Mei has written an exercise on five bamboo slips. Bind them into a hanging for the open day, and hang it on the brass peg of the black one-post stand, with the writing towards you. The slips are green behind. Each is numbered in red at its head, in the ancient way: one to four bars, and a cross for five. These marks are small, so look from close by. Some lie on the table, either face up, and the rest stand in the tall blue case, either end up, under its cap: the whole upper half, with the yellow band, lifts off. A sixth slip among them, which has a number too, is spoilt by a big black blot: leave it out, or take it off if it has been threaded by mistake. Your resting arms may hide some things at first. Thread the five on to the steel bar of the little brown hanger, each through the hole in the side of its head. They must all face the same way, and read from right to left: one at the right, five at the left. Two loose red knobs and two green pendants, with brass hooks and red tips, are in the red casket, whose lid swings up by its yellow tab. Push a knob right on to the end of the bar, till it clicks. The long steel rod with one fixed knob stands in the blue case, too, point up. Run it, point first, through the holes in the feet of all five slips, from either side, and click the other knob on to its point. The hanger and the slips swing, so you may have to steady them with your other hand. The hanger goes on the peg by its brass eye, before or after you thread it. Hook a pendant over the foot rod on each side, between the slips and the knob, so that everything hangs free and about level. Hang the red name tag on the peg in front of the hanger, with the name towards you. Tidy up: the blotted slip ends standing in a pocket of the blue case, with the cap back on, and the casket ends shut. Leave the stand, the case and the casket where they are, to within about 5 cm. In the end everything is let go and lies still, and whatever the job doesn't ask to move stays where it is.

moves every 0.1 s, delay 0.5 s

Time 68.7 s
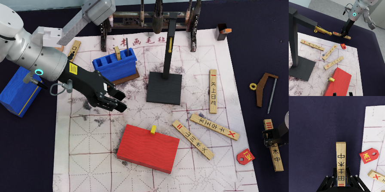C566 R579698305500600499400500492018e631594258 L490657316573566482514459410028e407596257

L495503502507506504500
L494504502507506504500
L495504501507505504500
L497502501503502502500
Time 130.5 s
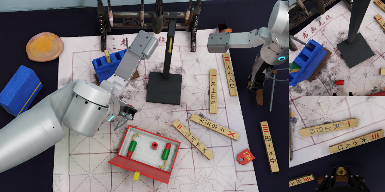C566 R569693344499600502523499597020e605597278 L490687327520590539585504448027e411618256

R475479484505482502490 L500483496512514501500
R475479484504482502490 L500486494511514500500
R475480485504483502490 L499488495511514500500
R474480485505483503490 L500489496511514501500
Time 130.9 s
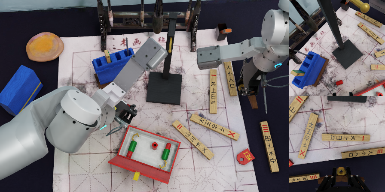C566 R559686338495600506499494600020e609592276 L491676324527583548574514434027e405613252

R474480485505482503490 L500490496510513501500
R474479485505482502490 L500490496510513500500
R474479485504482502490 L499490496511514500500
R473479485504482502490 L499490496511514501500
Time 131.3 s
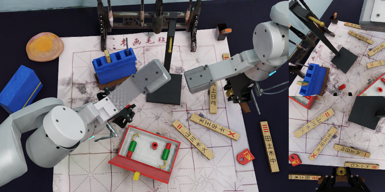C566 R549679330490599509473488595020e612587274 L492669322538574555557528423025e399607246

R473479485505482502490 L499490496511513501500
R473479484505482503490 L500490497511514500500
R473479485505482503490 L500491496511514500500
R473480485505482502490 L498491498511513501500
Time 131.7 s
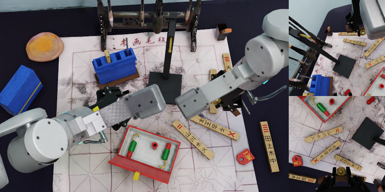C566 R538671323483598511449482584020e613583273 L493665321549565558540542418025e395604240

R473480484505482502490 L499491497511513501500
R473479484504482502490 L499490498511513500500
R473479485504482502490e490486502 L498490498511514500500
R473480485505482503490e490485502 L498491499511513501500
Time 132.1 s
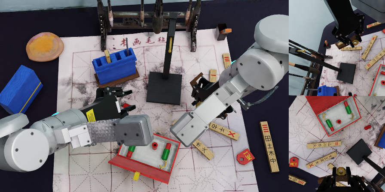C566 R528664315477597511429475566020e612580273 L494660319561556556521557420025e392602235

R476482486505484502490 L498492499509511501500
R484487491503490501490 L499494499506508500500
R492493497502496501490 L499493499508509500500
R497497501 L500491497510513500500
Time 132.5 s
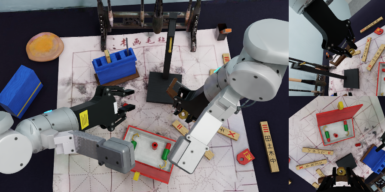C566 R517656308471595509415470544020e610576273 L495656318571548551504570428025e390601232

R499498501 L499491498511514500500
R499498502 L499491499512514501500
R499498502 L500491500511514500500
R499498502 L501491500511514500500e504506507
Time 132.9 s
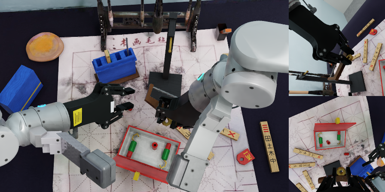C566 R510651302467594508409466526020e607572274 L495653317579543545492578438025e390600231

R499498502 L501492500512513500500e504507508
R499498502e497493499 L501493498511513500500
R499498502e497493499 L501494498511514500500
L501493499511514500500
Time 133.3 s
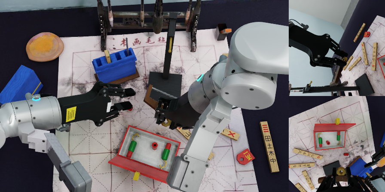C566 R510651302467594508409466525020e607572274 L495650315586538533479587455025e390600232

L501494499511514500500
L501494499511514500500
L501495499510514500500
L501494499511514500500
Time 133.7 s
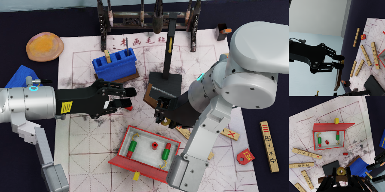C566 R509650302466594508410465525020e607571274 L495647314592534521471593476025e392602236

L501496501506508500500
L501497501
hold
hold
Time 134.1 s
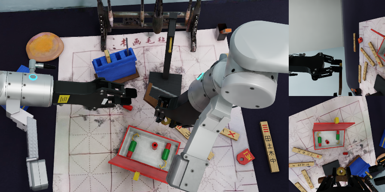C566 R509650303467594509410466525020e606571273 L495645313594533506467594499025e395603242

hold
L507502499
L513505499
L515506498
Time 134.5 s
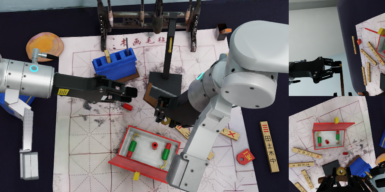C566 R509650303467594509410466525020e606571273 L496643313594534500467594510025e398605245

L512505498498501500500
L509504498
L507504499
L507503500e503493505
L508503499e503493505
L507502500
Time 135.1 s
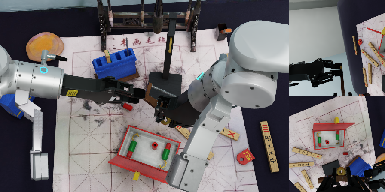C566 R509650303467594509410465525020e606571273 L500645313594533499467594509025e399605247

L506502500
L503501500
hold
L500501500500500500475
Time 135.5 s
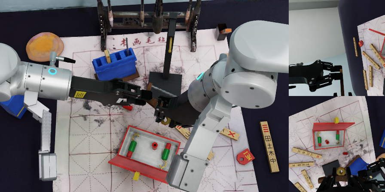C566 R509650303467594509410466525020e606571273 L503646313594533499467594508025e400605249

L500501500500500500475
L500500500500500500488
L501500500500500500493
L501500500500500500493
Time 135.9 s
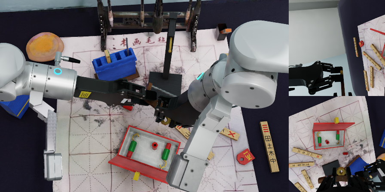C566 R509650303467594509410466525020e606571273 L505647313594533498467594508025e401604250

L501500500500500500493
hold
hold
hold
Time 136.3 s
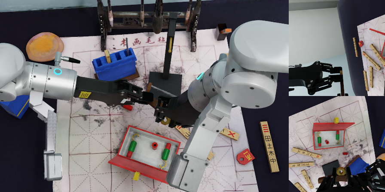C566 R509650303467594509410465525020e606571273 L505647313594534498466594509008e401604250

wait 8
R500500500500500500514
R500500500500500500511
R500500500500500500509
hold
hold
hold
hold
L484499499494496498493
L469499499489493496493
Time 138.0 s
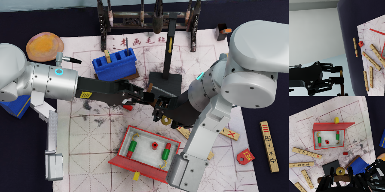C566 R509650303467594509410466525030e606571273 L505647313594534498466594509008e401604250

L469503499490494498493
R511490499499499498500 L474505502489493499493
R519477497500499497500 L475505504487492499493
R520479500 L476508506491493501493
R500500500500500500500 L500500500500500500493
R500500500500500500500 L500500500500500500493
R498496502 L501498499
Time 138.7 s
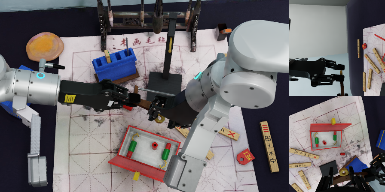C566 R507648302464593508410463524033e606570274 L498644311596527500473596493008e398603246

R498498500
R500500500
hold
hold
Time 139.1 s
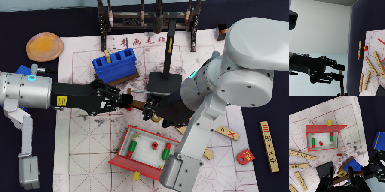C566 R505647302462592509411461523031e605570274 L495644311597525501475596485008e397602244

R500500500499498499500 L501499501502504502493
R500500500498496498500 L502498502504508504493
R500500501497496498500 L504495505506509504493
R501500500497495497500 L505494505506509504493
R501501500497495497500 L505494505506509504493
R500500500497496498500 L505494505506509504493
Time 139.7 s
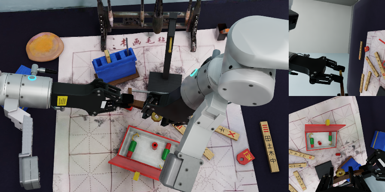C566 R504646302461592508411461522031e605570274 L495644310597525500475596484008e397602245

R500501500498498499500 L502496504503505503493
L500499502501501503493
R500501499499500500469
R500501499499500500469
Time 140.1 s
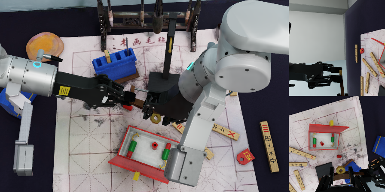C566 R505646302465594502408465517031e603570275 L496643311594531490468595495008e401601250

R499500499500500500481
R499501499500500500481
R499501499500500500481
hold
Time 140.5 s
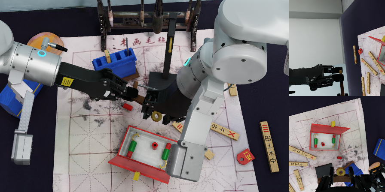C566 R505646303466594500407466515025e601570275 L497642312592535486464593500008e405594255

hold
hold
hold
L500500500500500500514
L500500500500500500510
L500500500500500500507
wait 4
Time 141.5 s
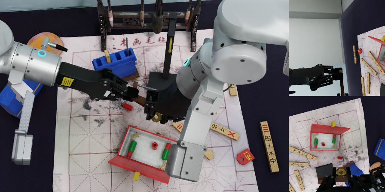C566 R505646302466594500407467515020e601570276 L497642312592536486464593501013e405593255

hold
L501501499502494499500
L503502499505487498500
L502503495505485499500
L503502494505486499500
L501501495503492499500
L499501496
L499501499499500500483
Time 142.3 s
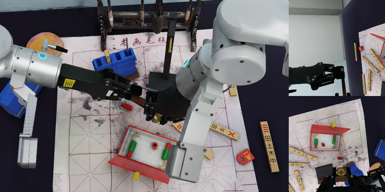C566 R504646302466594500407467515020e601570276 L498642313594535493465594501017e403593252

L499501500499500500483
L499500500500500500492
L500500500500500500493
L500500500500500500493
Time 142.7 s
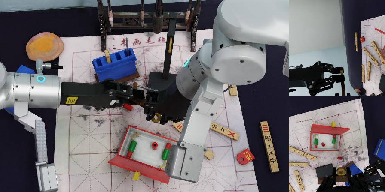C566 R505646302466594500407467515020e601570276 L499643312594533510466594501017e396592244

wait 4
R500500500500500500514
R500500500500500500512
R500500500500500500509
hold
hold
hold
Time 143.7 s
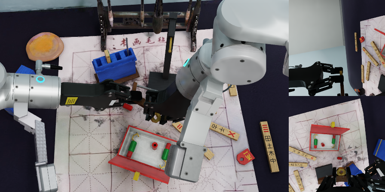C566 R504646302466594499407466515020e601570276 L499643312594534510466594501008e396592244

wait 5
R505487500
R510473500
R514479503502495500500
R516492505504491499500
R518510506505489498500e507495494 L485500499495497498493
R517520506505487498500e505498496 L470499499489494496493
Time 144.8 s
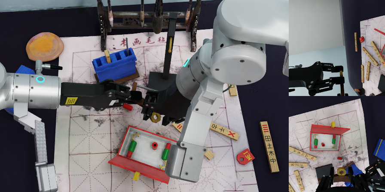C566 R505646302466594499407467515030e602570275 L499643312594534510466594501008e396592244

R515518503504490497500 L470501500490494497493
R515520503504489498500 L478501501490494497493
R518527504505485498500 L481500500487493495493
R521532505505485497500 L485501501485492495493
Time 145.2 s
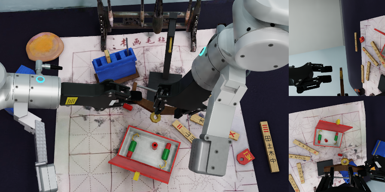C566 R510640303467594499406467505030e605568273 L498643312594533510467594499008e396592243

R520531504505484497500 L490502502485492495493
R520531504505484497500 L495501501485492495493
R520531504505484497500 L497502500485492495493
R519531503505484497500 L499501500485492495493
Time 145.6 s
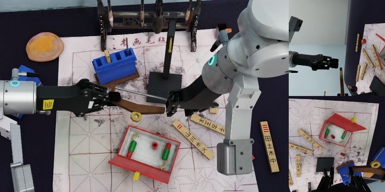C566 R516648306469595501406470484030e608569272 L489642311595529513474595481008e393593238

R519531503505484498500 L501501501485492495493
R519531503505484498500 L501501501485492495493
R519531503504484498500 L501502501485492495493
R519530504504484498500 L501501500485492494493e496507492
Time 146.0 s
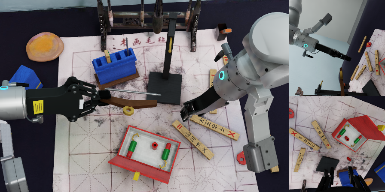C566 R525660309473596504412477459030e612576272 L485642312595524519486589457008e391592235

R520530505505485498500 L502501500485493494493e496508491
R519530504505485498500 L502501500485493494493
R518528502504487497500e502498499 L503501500487493495493
R513519501503491498500e498490501 L502501499491495497493
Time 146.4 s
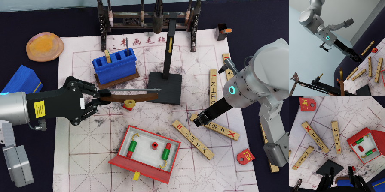C566 R533673312475597506425485436030e616585271 L485643313594521526500578437008e391591233

R511513503503492498500 L502501499493497498493
R509512504503492498500 L501500500493497498493
R509512503503493498500 L501500499494497498493
R506510503502495499500 L501500499495497498493
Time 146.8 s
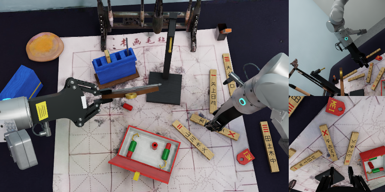C566 R540685315476597508442492419030e619592270 L486643314593518532515562423008e390593231

R505508502501496499500 L501500500496498498493
R505506501501497499500 L500500500497499499493
R502503500 L501501500492496497493
Re498494501 L503500501486493495493e497505493
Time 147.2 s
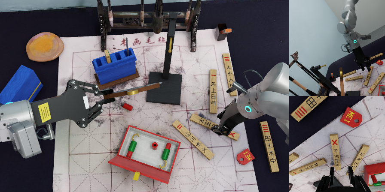C566 R544691316477597510452497412030e619590270 L487643314592519536521553418008e389593230

Re498493501 L504500500485492494493e497505492
R500499502 L504500500485492494493
L503501500485492495493
L503499500485493494493
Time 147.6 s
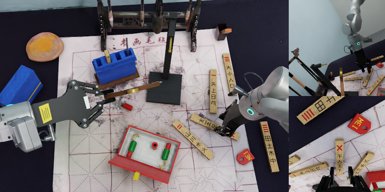C566 R546694316478597510457500410030e619590270 L487643314591518538526546415008e389593229

L504498500485493494493
L504499500486492495493
L503498500493496497493
L502498499
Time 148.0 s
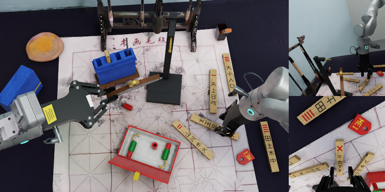C566 R546694316478597510457500410030e618589270 L488644315587520545540523411008e388594227

hold
hold
R499507501
R498513502
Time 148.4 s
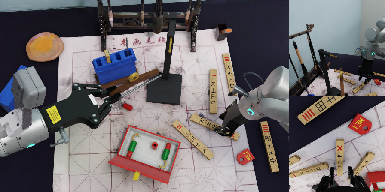C566 R546694317478597510457500410030e618589270 L489644316584523550551502414008e388594225

R498515499
R498513499
R498511499
R498509499
R499509499
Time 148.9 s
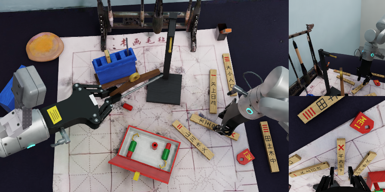C566 R546695317477597511457500410030e617590271 L489643315584523549551501414008e388594225

R499509500
R499509500
R499506499
R500504498
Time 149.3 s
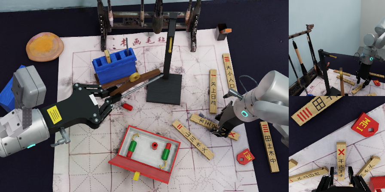C566 R545700318478597511457500410030e615592272 L489643315584522549551501414008e388594225

R500502499
R500502499501500500469
R500501499501500500469
R500501497499500500482
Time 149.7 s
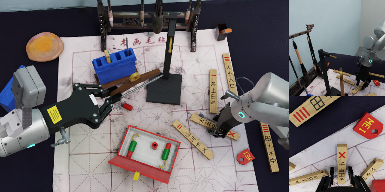C566 R544702318478597511457500410030e614593273 L489643315584522549550501414008e388594225

R500501497499500500483
R500501498500500500483
hold
R500501498
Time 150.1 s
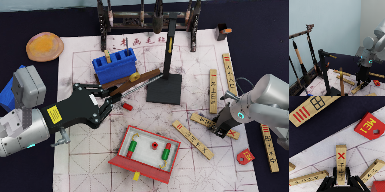C566 R544703319478597512457501410018e614594273 L489643315584522549550501414008e388594225

R500501498
R500501498
hold
hold
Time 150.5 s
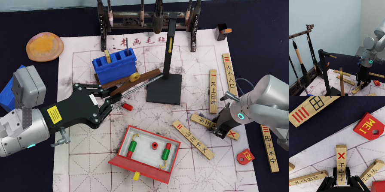C566 R544703318478597512457501410017e614593273 L489643315584522549550501414008e388594225

R500486499498501501490
R499472500497503503490
R496472507495508507490
R495482507491511509490
R496489507490512509490
R495491506490513509490
R496492505489513509490
R496492506490512510490
